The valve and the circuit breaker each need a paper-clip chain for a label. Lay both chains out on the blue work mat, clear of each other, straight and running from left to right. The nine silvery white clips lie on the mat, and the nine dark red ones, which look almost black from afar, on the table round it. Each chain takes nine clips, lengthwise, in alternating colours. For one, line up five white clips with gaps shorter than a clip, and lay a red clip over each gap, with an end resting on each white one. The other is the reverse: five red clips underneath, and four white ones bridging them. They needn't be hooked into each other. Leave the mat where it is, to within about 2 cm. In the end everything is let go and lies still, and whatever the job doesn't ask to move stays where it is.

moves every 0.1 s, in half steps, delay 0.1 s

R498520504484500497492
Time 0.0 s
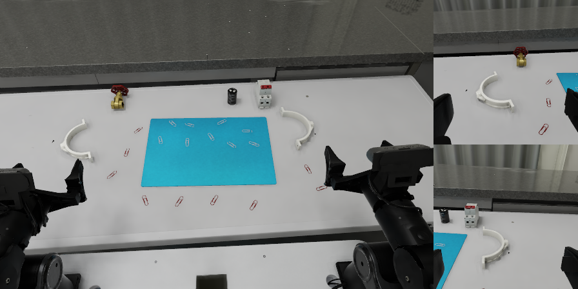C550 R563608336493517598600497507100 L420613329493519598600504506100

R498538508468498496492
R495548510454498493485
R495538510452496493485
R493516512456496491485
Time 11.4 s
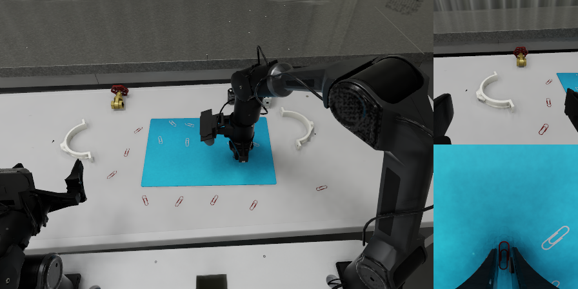C550 R512648361500600499498501600009 L420613329493519598600504506100

hold
hold
hold
hold
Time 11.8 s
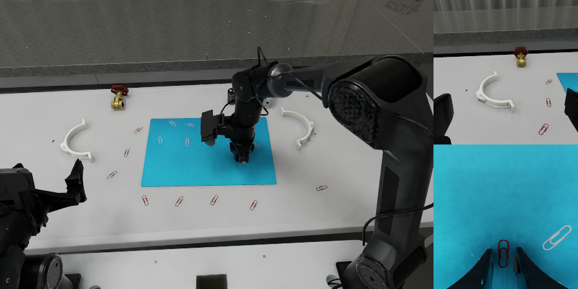C550 R513649361500600498499502600016 L420613329493519598600504506100

hold
R500484500
R500468500
R517458519500514500511
R532454536502528500511
R530460534502526500505
R530472534502530500500
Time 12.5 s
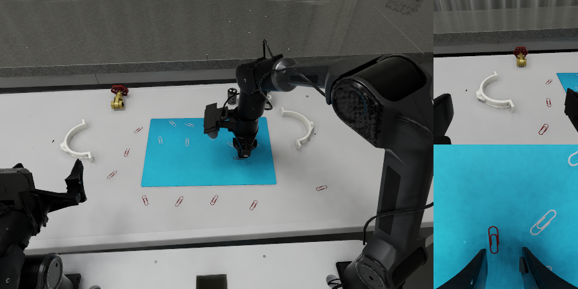C550 R515646364500600498507502600026 L420613329493519598600504506100

R528480532502530500500
R528484530502530500500
R524492526502530500500
R519498521500530500500
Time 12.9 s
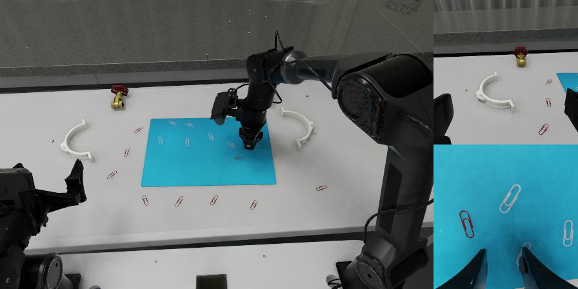C550 R520644368499600498522502598026 L420613329493519598600504506100

R515500519500528498500
R511500517502522498500
R509502517502526500500
R507504516502530500500
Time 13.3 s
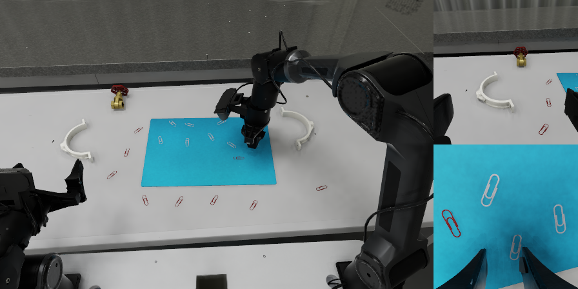C550 R522645370499600497536503593026 L420613329493519598600504506100

R507506514502530500500
R505506512504520498500
R503504510504510498500
R504502506
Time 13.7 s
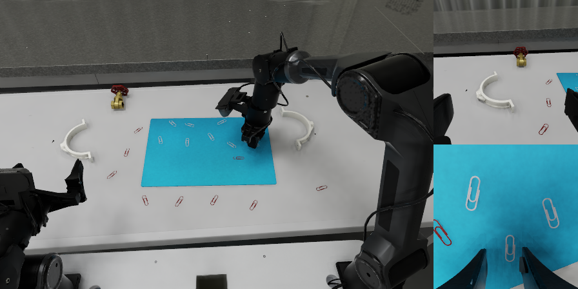C550 R522647371499600497548503588026 L420613329493519598600504506100

R504500504
R504498504
R504498504
R504498504
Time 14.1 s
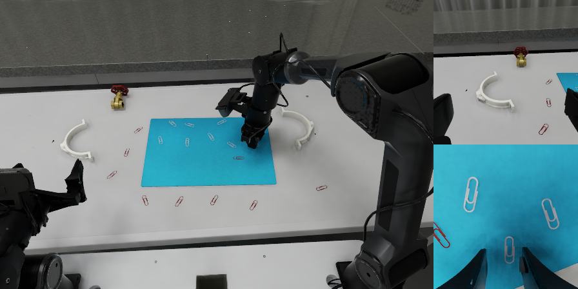C550 R523647371499600497548503587026 L420613329493519598600504506100

R502498504
hold
hold
hold
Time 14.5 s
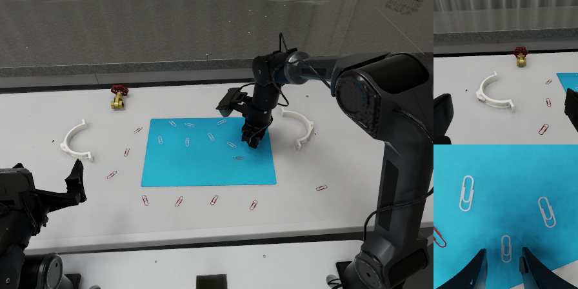C550 R523647372500600498549502587026 L420613329493519598600504506100

hold
R500510502
R502520504
R502526502
R502528500
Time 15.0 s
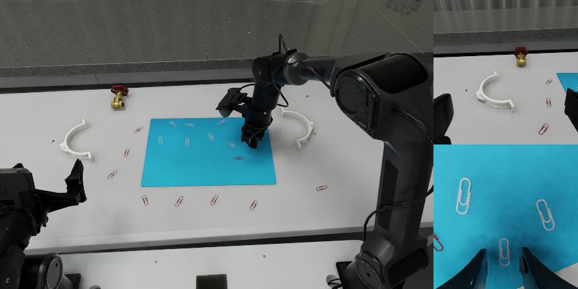C550 R523649372500600499549501587026 L420613329493519598600504506100

R502518500
R502516500
R502516500
R502516500
R502516500500500500492
R502514500500500500492
R500514498498500500486
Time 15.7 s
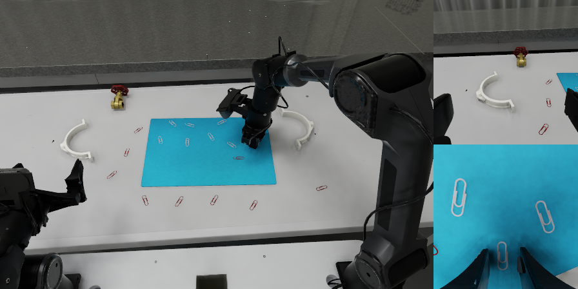C550 R523649373500600499549501587021 L420613329493519598600504506100

R500514494498500500488
R500514492496500500491
R500514492496498500493
R500514492496498500495
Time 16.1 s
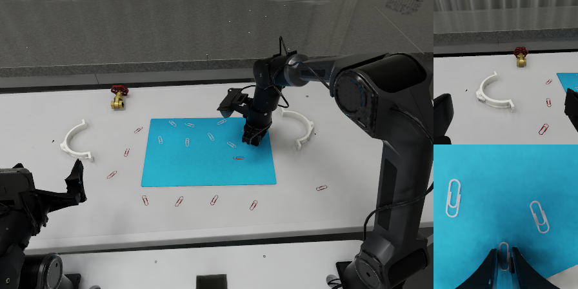C550 R524649374500600501549500587009 L420613329493519598600504506100

R500514492496498500495
R500488492
R498462492
R480458469496490500492
R459456451498480500492
R442454438500474502492
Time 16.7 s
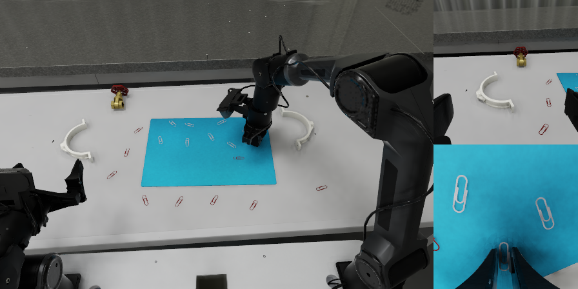C550 R523648372500600499548501588009 L420613329493519598600504506100

R453464447500478500492
R455472445498474500492
R454478441498472500492
R454480441498472500492
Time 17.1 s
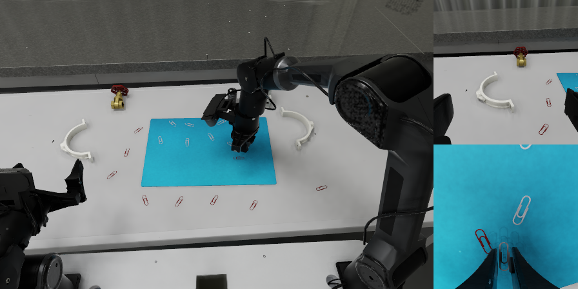C550 R515645365500600500537500593009 L420613329493519598600504506100

R457484443500470500492
R465488454500470502492
R470490462500472502492
R476488472500478502492
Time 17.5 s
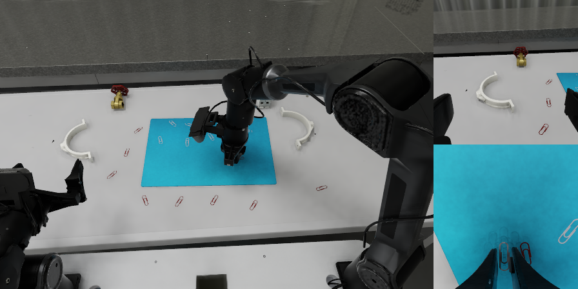C550 R508645355502600498520501598009 L420613329493519598600504506100

R477490479500478502492
R479492481500478502492
R481494483500478504492
R483496483500480504492
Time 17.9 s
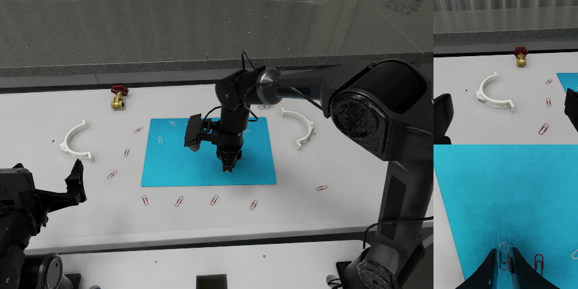C550 R505645352502600499509501600009 L420613329493519598600504506100

R487496485500484502492
R489500487500488502492
R489502489500494502492
R493500492
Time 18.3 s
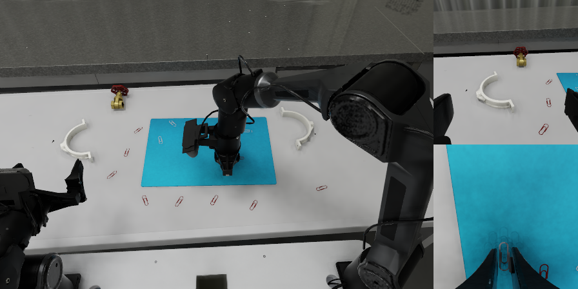C550 R504646351501600499502501600009 L420613329493519598600504506100

R494498494
R496496494
R496496494
R496496496
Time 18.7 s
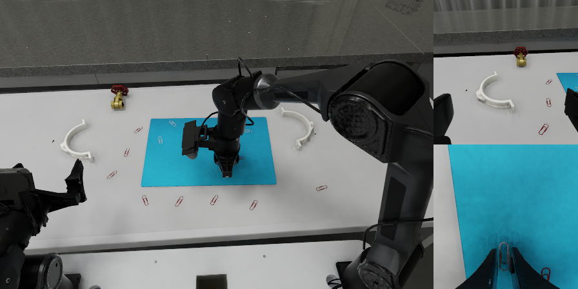C550 R504647350501600500501500600009 L420613329493519598600504506100

R496494496
R496494496
R496494496
R496496498
R498496500
R498496500
R498496502
R500496502
hold
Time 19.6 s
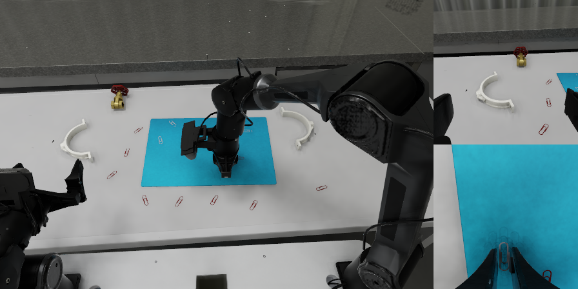C550 R503647350500600499500501600009 L420613329493519598600504506100

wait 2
R500510500
R498522502
R498520502
R500518500
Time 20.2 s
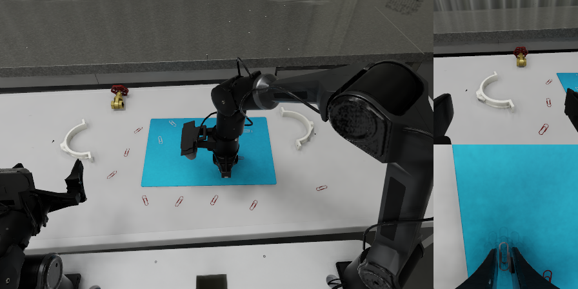C550 R503647350500600499500501600009 L420613329493519598600504506100

R500514500
R500512498
R500512498
R500512498
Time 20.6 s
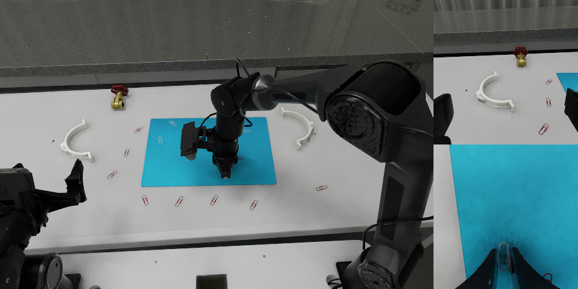C550 R503648350500600499500501600009 L420613329493519598600504506100

R502510498498500500514
R502506498498500500508
hold
hold
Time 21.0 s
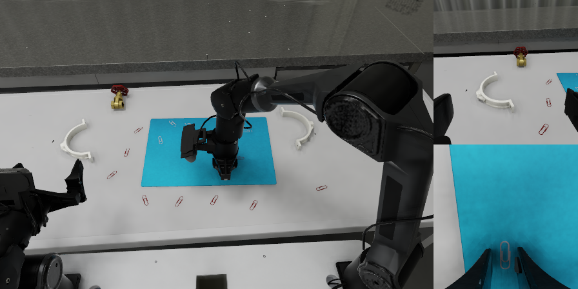C550 R503649350500600498500502600017 L420613329493519598600504506100

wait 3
R500484500
R500468500
R515464477502486500510
R533462454502472500510
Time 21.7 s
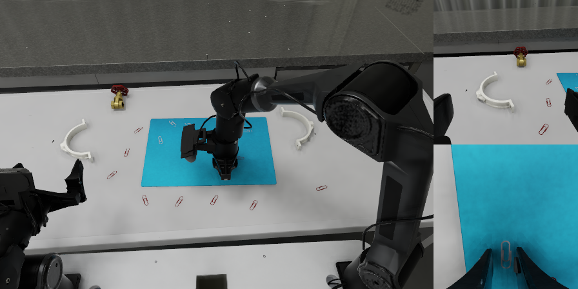C550 R503648349500600498499502600019 L420613329493519598600504506100

R535470452502470500505
R539484446500462498500
R542490440500458500500
R542496440502452500500
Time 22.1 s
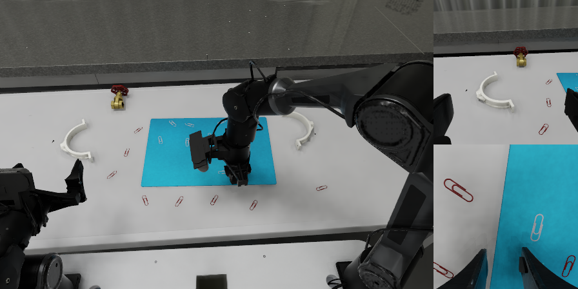C550 R510644341501600498482502598026 L420613329493519598600504506100

R535498446502452500500
R522500465502464502500
R518502471502466500500
R516506475502466500500
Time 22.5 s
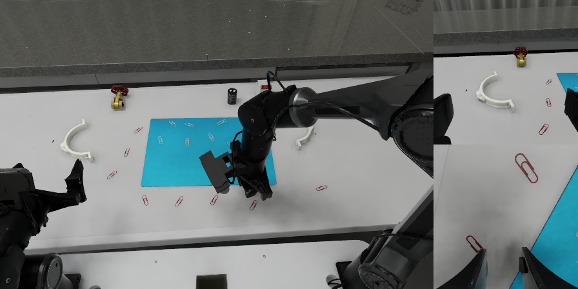C550 R516644333501600499459502591026 L420613329493519598600504506100

R516506475500468500500
R513508479500468500500
R511508483500470498500
R509510485500470498500
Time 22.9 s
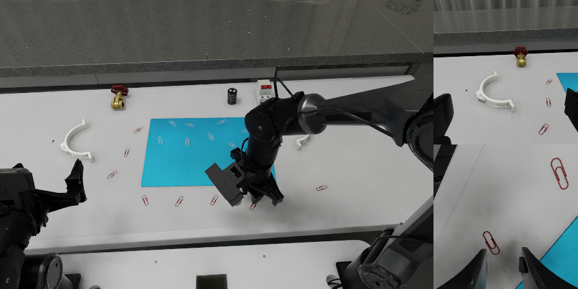C550 R518645330500600500443500582026 L420613329493519598600504506100

R507508488500476498500
R509510489500468498500
R507512488500460498500
R507510490498468498500
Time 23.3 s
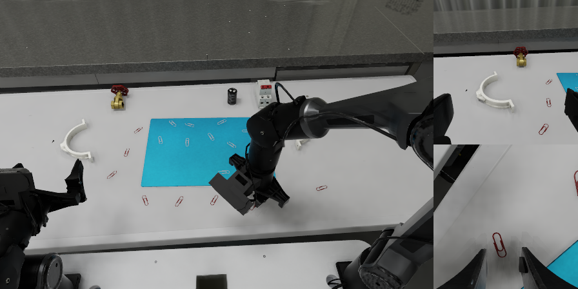C550 R519646328500600500431500572026 L420613329493519598600504506100

R504510494498466498500
R504510494498462498500
R504510496498470498500
R504510494498484496500
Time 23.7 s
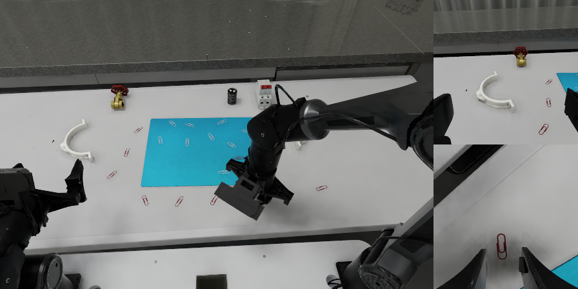C550 R519646328499600501419499559026 L420613329493519598600504506100

R504508494496494496500
R504508494496498496500
R504508494496498496500
R504508494496500496500
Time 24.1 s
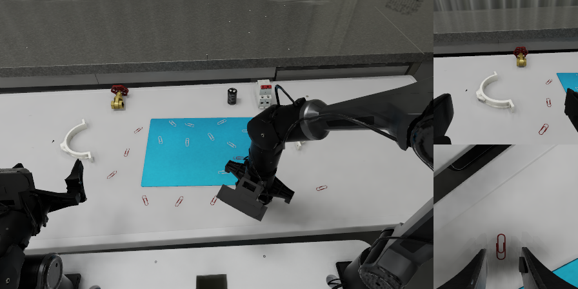C550 R519646328498600501415498553026 L420613329493519598600504506100

R504508494
R504506496
R504504496
R504502498
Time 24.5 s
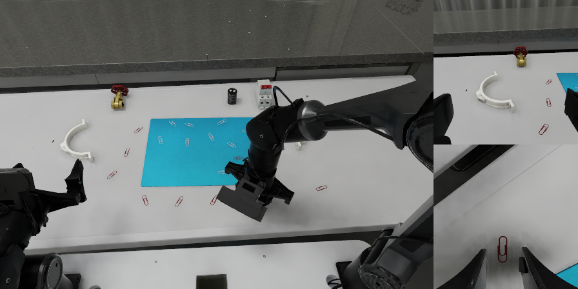C550 R519647328499600500415499553026 L420613329493519598600504506100

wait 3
R504510498498498498500
R506518500
R504520500
R500516504
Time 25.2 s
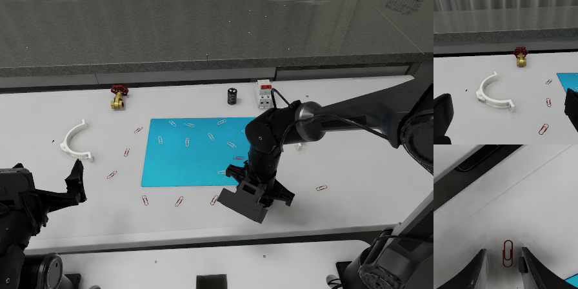C550 R520649327501600498415502552026 L420613329493519598600504506100

R498510506
R496510508
R496508508504498502492
R498508506504500502492
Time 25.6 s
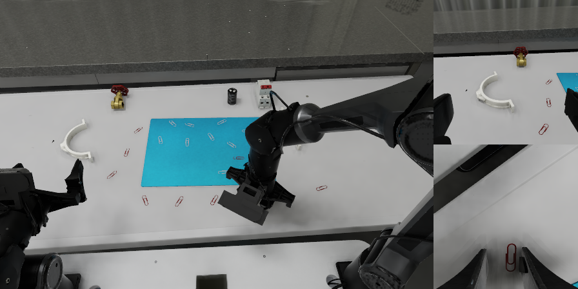C550 R520650327501600498414502552024 L420613329493519598600504506100

R500508504502500502486
R500508502502500500488
R504508500500500500491
R506508498498500500493
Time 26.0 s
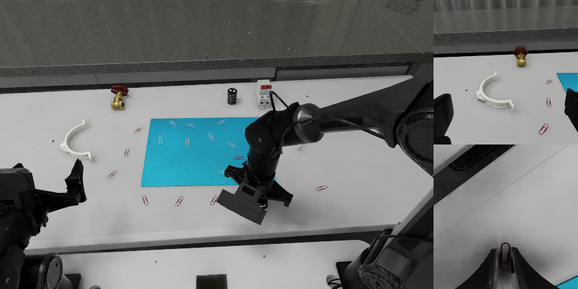C550 R519650328500600500414500552008 L420613329493519598600504506100

R504508498498500500495
R504508498500500498495
R504484498
R504462498
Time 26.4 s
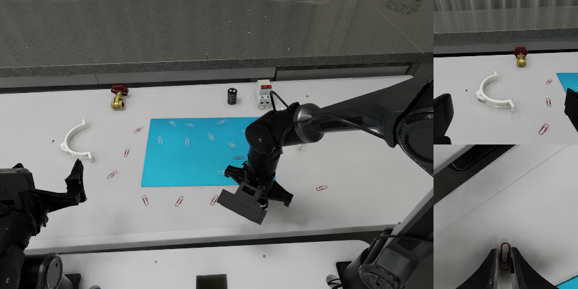C550 R519650328499600500414500551008 L420613329493519598600504506100

R493452522498512500492
R477442553502522502492
R461440576504530504492
R472458558504524502492
